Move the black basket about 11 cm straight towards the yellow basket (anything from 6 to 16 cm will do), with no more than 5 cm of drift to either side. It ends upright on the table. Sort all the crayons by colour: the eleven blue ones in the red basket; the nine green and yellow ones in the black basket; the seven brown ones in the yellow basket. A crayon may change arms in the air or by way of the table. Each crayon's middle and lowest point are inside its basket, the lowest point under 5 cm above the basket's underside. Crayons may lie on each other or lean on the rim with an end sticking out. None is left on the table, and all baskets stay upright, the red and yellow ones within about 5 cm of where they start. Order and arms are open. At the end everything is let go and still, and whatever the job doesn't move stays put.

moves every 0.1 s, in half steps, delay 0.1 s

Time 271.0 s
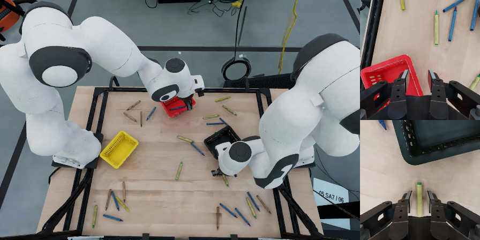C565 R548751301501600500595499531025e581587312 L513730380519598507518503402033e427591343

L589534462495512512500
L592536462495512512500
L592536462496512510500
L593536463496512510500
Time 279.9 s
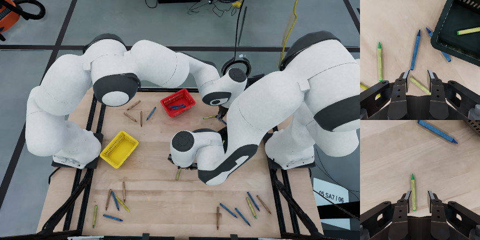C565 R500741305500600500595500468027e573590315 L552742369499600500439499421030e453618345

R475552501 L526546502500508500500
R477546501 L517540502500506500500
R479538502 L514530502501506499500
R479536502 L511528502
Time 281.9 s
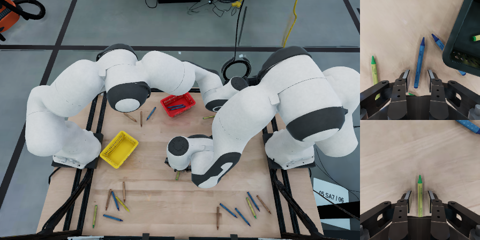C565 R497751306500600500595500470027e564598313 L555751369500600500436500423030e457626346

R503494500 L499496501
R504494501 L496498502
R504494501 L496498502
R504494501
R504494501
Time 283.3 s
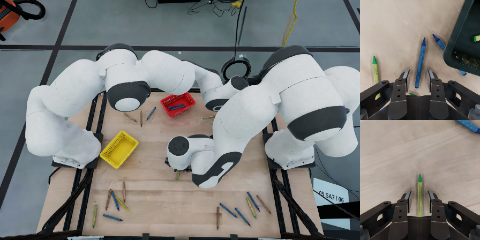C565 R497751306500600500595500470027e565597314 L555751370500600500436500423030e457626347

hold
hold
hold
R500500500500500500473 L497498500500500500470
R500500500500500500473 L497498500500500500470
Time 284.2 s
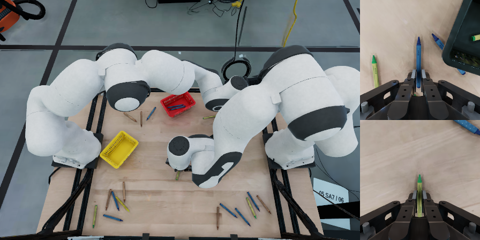C565 R497751306500600500595500470007e566596314 L555751369500600500436500423008e456625347

R525448514500506497493 L476452508499490501493
R548428528501510493493 L454434515497482503493
R572426539501514490493 L429434522497472506493
R585432543501518490493 L412440525496464507493
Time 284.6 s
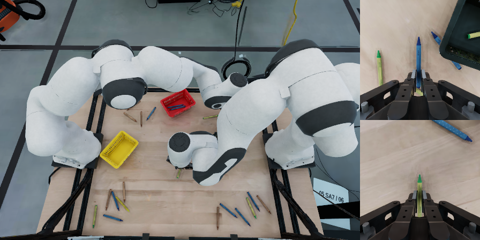C565 R501744309502600499594498467007e571592316 L552744371500600500439500420008e453620346

R590444541501518490493 L407452521496462507493
R591452540500518489493 L407460515495460506493
R590456541501518487493 L410466512495458506493
R587456542502518489493 L417466511494458503493
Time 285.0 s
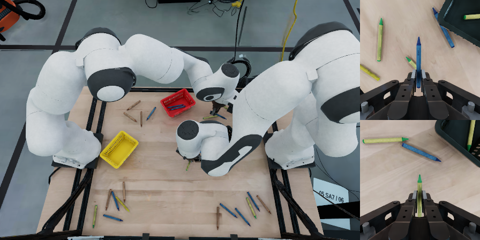C565 R513737315508600498591492459007e582585320 L539738376497600500453498412008e447610346

R586458546502520489493 L421466512494458503493
R587460547504520490493 L424466515496456502493
R586464549504520490493 L430466514497458503493
R586472551504520490493 L431468516497458503493
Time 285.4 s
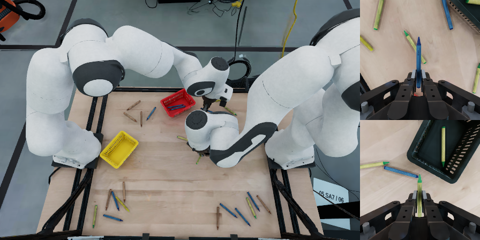C565 R526732321515599497585486450007e591581324 L527734379494600498470496405008e441603346

R587480553504518490493 L433472514497458503493
R586486554505518488493 L434474513496458502493
R586494554507518490493 L433480514497458503493
R586498554507518490493 L430484517497456503493
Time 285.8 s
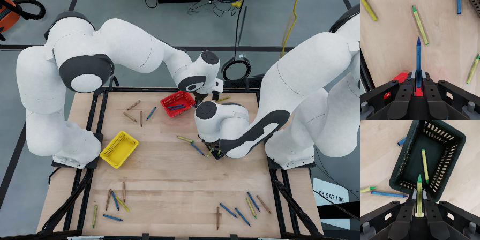C565 R538731328521598496579481442007e599579328 L516731382491600497487496401008e435597345

R582502553505516491493 L433488517499458501493
R563526538505514494493 L429490519499456501493
R544550526505512494493 L424492520499454501493
R522560517506508497493 L436492520500458500493
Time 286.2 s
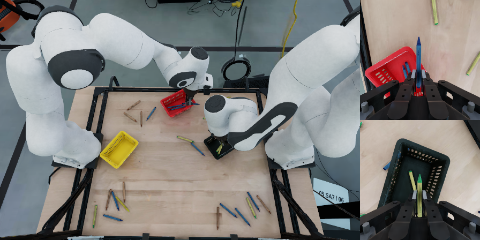C565 R550733333525597495574477436007e602578330 L504730386488599495505496400008e430594345

R508564512507504498493 L436504520501458499493
R500562511506502500493 L437516521501456499493
R495554509 L448520518501460499493
R490538505503498500514 L471544511501466499493
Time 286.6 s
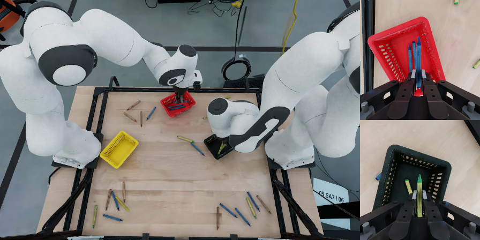C565 R553741334526596495571477434007e595580329 L490733389486599493525497403008e427592345

R489524503503498500511 L492564506501472499493
R485516502501498501511 L510558504501478496493
R479492502 L519560506501484496493
R479474502 L524558506501488496493
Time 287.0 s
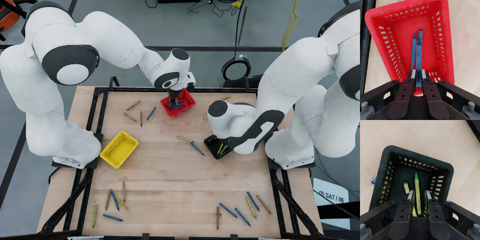C565 R554742334527596495571477433018e594580329 L487739388486599493531497405008e428593346

R478446507504502504509 L529542507501492496514
R478422512506506503509 L529528507501492496512
R475426539509516505506 L532496510501492496512
R467438565512524508500 L535470513501492496500
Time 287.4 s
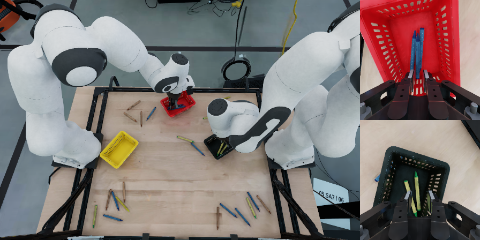C565 R552736334526596496570478432027e599579330 L486744388485599493532498405020e431594346

R467460586513530509500 L523440510503482494509
R470478595514532508500 L510416507501472496509
R477490579513526504500 L502420504501472499507
R472496580513526504500 L470438494501464499500
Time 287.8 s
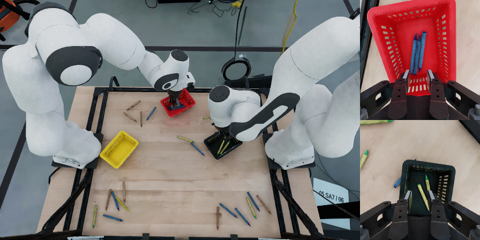C565 R549731345521598496559484421027e607578333 L487737389488599493539498408029e427592345

R467498584514528505500 L443460486503458500500
R469500572513522504500 L444480484503464500500
R465508582514526505500 L437488483503458500500
R463518591517530505500 L437488486506452497500
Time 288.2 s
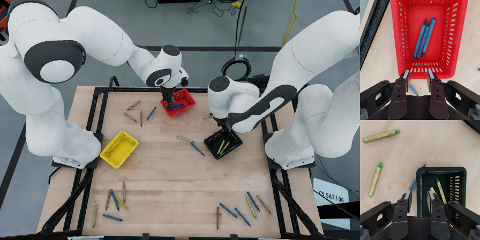C565 R546730354518598496547488413027e605578334 L476733386488599490557499418029e418587343

R462532601517534505500 L430492485506446497500
R462544606517534505500 L424492485505442494500
R464556605517534505500 L434514486505442494500
R465560595516532504500 L449532488505444494500
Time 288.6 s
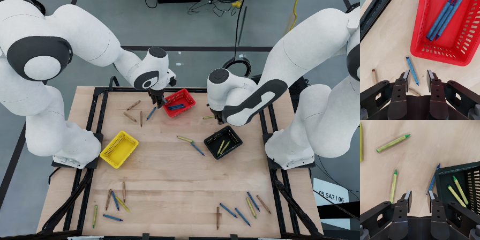C565 R544733364514599498534494406027e600579336 L464735384489599489573501432029e414584342

R469554575511524502500 L473534494504456496500
R473556559510518501500 L492542500504464496500
R477556546510514501500 L506542508504472496500
R478556539507510501500 L515546514504476496500
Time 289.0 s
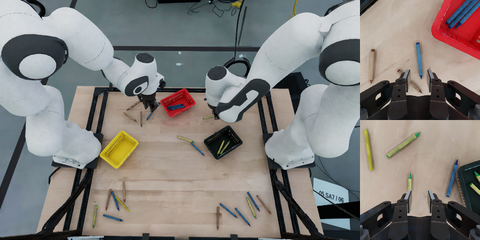C565 R542739372512599500523497403027e590582337 L457740380492599488584500446029e413584342

R483554530506506500500 L519546515504482498500
R484548526 L522542517504490498500
R484542523 L522536520503494497500
R484534521 L525526523503496497500
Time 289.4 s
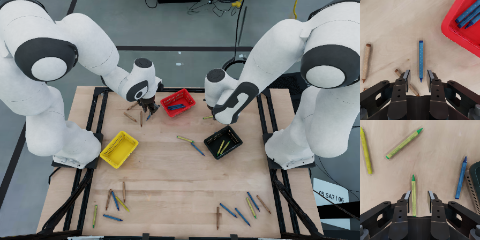C565 R542744374513599501519498402027e583585338 L456745379492599488587501451029e418586343

R482530519 L527524524504496496500
R484530518 L529522524504496496500
R482528516 L531520526503496494500
R484528518 L529520524
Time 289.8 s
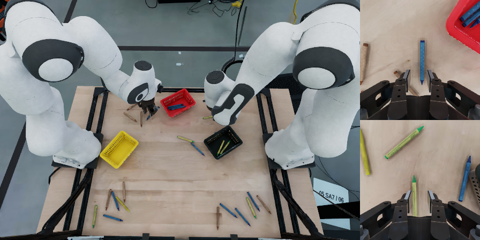C565 R542747374513599501519499402027e580587339 L456748378492599488587501451029e420588344

R484528518 L529520524
R484524518 L531518526
R484520515 L531514526
R484518515 L534510525
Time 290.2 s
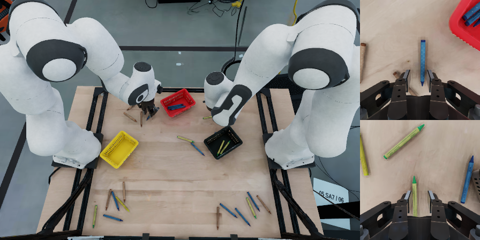C565 R542748374513599501519499402027e578588339 L455749378493599488587501451029e421588345

R482516514 L534508525
R482514514 L534508525
R482514516 L532508524
R485514513 L528508523
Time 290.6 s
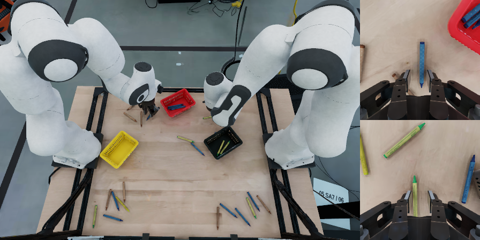C565 R541749375513599502519499402027e577588340 L457749380494599489588500452029e422589345

R491510510 L518508516
R495508506 L509506508
L503504503
hold
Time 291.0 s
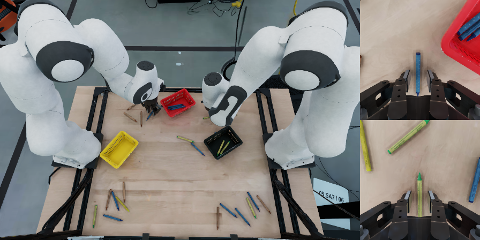C565 R540751376513599502520500402027e575590340 L460751382495599489588500452029e425590346

R501496499 L497496497
R501494499 L497494497
R501494499 L497494497
R501494499 L497494497
R501494499 L497494497
R501494499 L497494497
R501494499 L497494497
R501494499 L497494497
R503494497501500501473 L497494497500500500471
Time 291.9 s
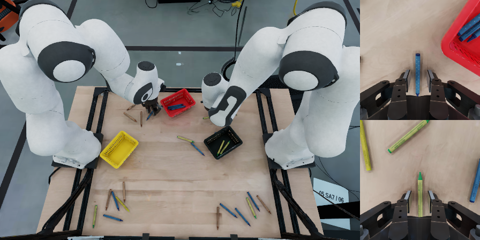C565 R540751376512599503520500402025e575590340 L460751382495599489588500452027e425590346

R503492497500500500473 L497492497500500500471
R506494497500500500476 L496494499500500500474
R506496497500500500486 L496496499499500501483
R507486495500500500493 L499486501500500503491
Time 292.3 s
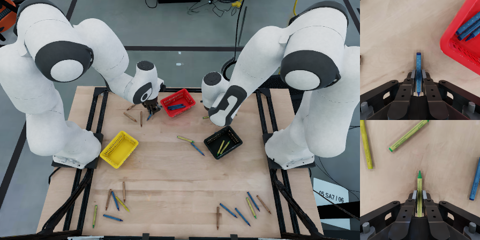C565 R539750376512599503520500402007e576589340 L460750382495599489588499452008e424590346

R505474494500500500493 L499476504500500503493
R506438481498500496493 L499440504501506501493
R508404467498498490493 L500406500501512501493
R514384437495500485493 L520386499501518499493
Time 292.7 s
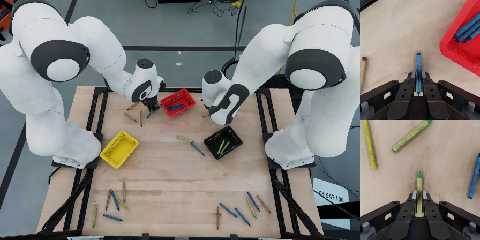C565 R539745376513599503521500402007e581586339 L460745384495599491586500449008e419587344

R519374414495502482493 L541378497501522496493
R527406397494502483493 L562412500501522496493
R534442392496502483493 L574448505504522498493
R536474395498502485493 L583480513504522501493
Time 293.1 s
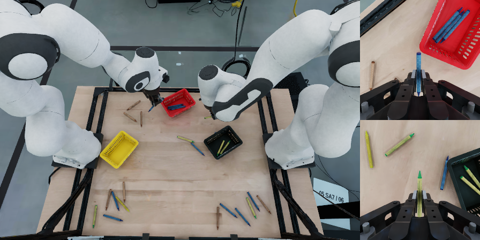C565 R540730364520598498521494402007e596580335 L468730385500600493580496440008e409582341

R539492398499502483493 L589502522506524505493
R535500399501502482493 L595512527506526505493
R531500401501502482493 L598518530506524505493
R530506400499504483493 L599528531505524507493
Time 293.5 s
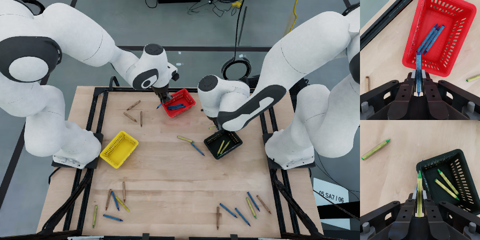C565 R544729349527596497521491403007e601578333 L480727387502600497572496431008e412584340

R530512400499504483493 L600536530505524507493
R530516408498504485493 L596540526503522506493
R530544435499504486493 L572566520502518507493
R529570462501504487493 L549588512502514507493
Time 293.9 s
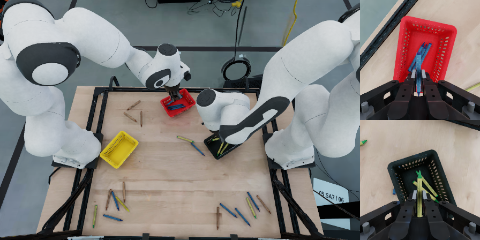C565 R547731336532594495520488403007e599579330 L492729390503600500564498423008e422588342

R526578483502504489493 L527594509500510506493
R520582496504502490493 L517592511502506504493
R516578501504500493493 L515584511
R507558501504500496514 L513560512500502503514
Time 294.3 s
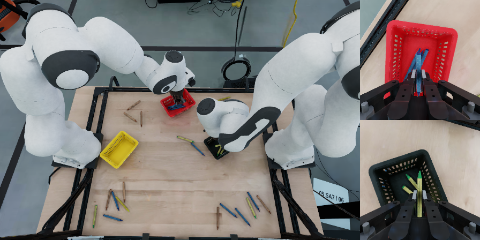C565 R551739333536593494518487402007e592581328 L494740390501600500561499421008e430593343

R503540500503500497511 L516540509500502503512
R497506500503500497511 L516506509499502501511
R493478499 L516480506
R488442513504508501509 L503444511495500509509
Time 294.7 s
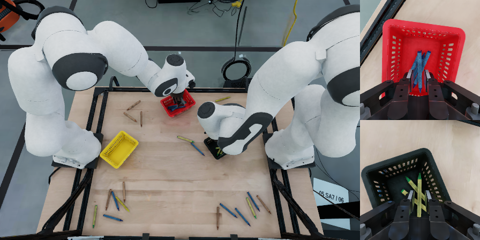C565 R552742334536593494517487402018e589582327 L495742391501600500561500421019e431594344

R487410526507518501509 L488412513489500517510
R483418555510528501506 L457422526486500525507
R479440576510534504500 L435442535483498528500
R481466589511534502500 L421472539484498529500
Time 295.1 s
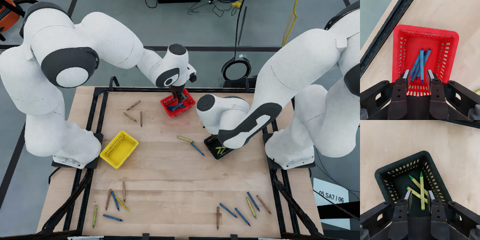C565 R548733338533594492508489401027e596580330 L492731394495600493561498421029e427591344

R489486595511536500500 L411496541484500529500
R491496595513536498500 L406506541483500528500
R493500591514534497500 L410508539484500526500
R497504592514534497500 L408508535486500525500
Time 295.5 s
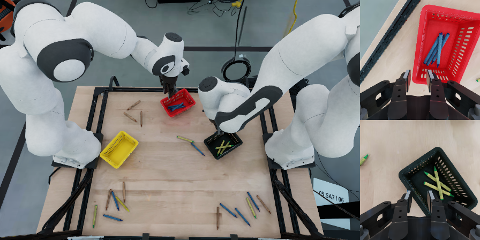C565 R546730350528595489490491401027e600579334 L478730398485598484563497423028e423590346

R501510593514536497500 L407510531487502520500
R505514592513534495500 L409512525488502519500
R513522593514536497500 L406520514492502514500
R518528593513538498500 L400528503496502513500
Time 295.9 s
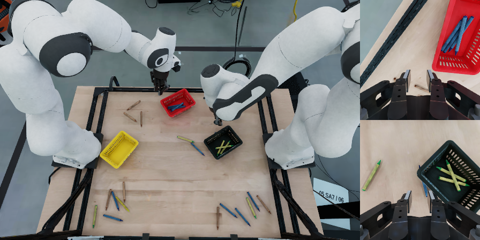C565 R547730362525596487473494404027e599579336 L466730402480595477564495423028e422590349

R521532587511536497500 L399530495499502510500
R529534584511538497500 L400530487503502506500
R533536582508538497500 L401526480507502501500
R535536578508538497500 L406522479508502497500
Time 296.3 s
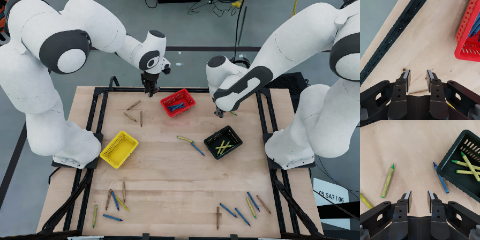C565 R552733373522597486457496410027e597580339 L453735400477594476565496424028e419589350

R543538580508538497500 L407522472511502494500
R546538580508536497500 L410522471513502495500
R543536575507530495500 L418518471513502495500
R537544558504524496500 L437524474510502495500
